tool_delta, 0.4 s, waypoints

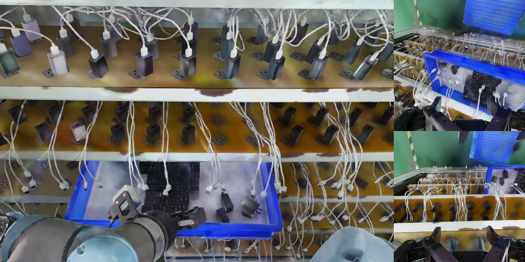R 463 347 489, -2 89 46, -100 -2 -1, 87. L -37 595 339, 26 71 66, -93 37 -2, 88. Camera 661, 1 70 71, 100 -1 0

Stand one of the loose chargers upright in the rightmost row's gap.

R540596620498508495501 L507497499502500499500
